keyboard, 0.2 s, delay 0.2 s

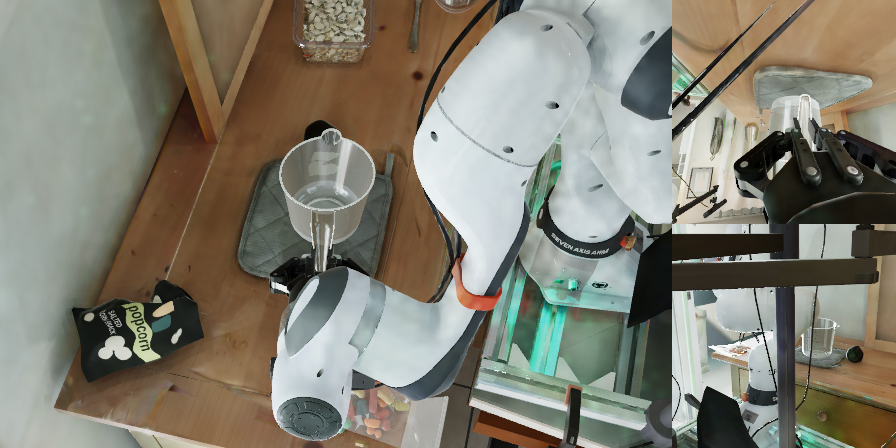R -19 1039 532, 3 55 84, -100 1 2, 18. Camera 1122, 0 87 49, 100 0 0

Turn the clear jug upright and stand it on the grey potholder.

> f3 x18
